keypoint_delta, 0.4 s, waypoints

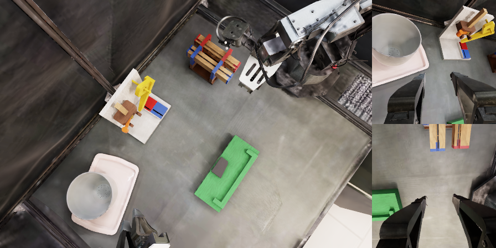R 177 598 233, -3 100 0, 62 2 79, 35. L -126 567 -115, -38 56 73, 61 -44 65, 36. Camera 766, 0 98 18, 100 0 0

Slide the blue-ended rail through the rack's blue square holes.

R510501494507501505501499498 L500500500503498503498502497
